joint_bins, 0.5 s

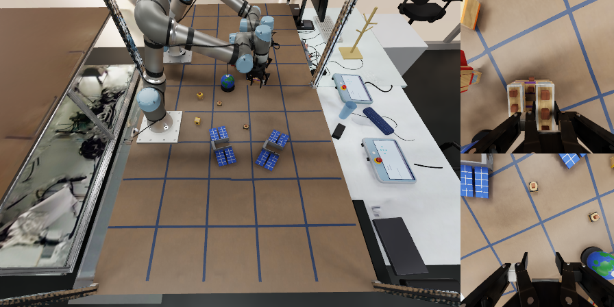R joints 94 -72 95 -114 -90 118, 586 -203 177, 0 0 -100, -91 41 0, 55. L joints -104 -127 -81 -61 90 -82, 647 65 84, 0 1 -100, 92 -39 0, 32. Camera 434 -1131 991, -1 49 -87, 100 -1 -1

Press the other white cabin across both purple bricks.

128 128 128 128 128 128 160 127 127 127 130 128 128 0
